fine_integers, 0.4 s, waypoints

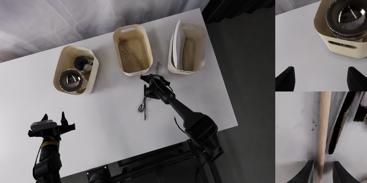R 446 -160 15, 29 -15 -95, 50 87 2, 22. L 382 332 251, 74 7 -67, -15 -95 -27, 60. Camera 338 -24 918, 7 -2 -100, -28 -96 0
44637,-16019,1495,7324,27174,-1000,2222,38202,33151,25108,-26816,3748,-11812,5957

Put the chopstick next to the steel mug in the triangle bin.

44394,-16172,916,7494,27251,-1030,0,38199,33139,25118,-26803,3770,-11825,5974
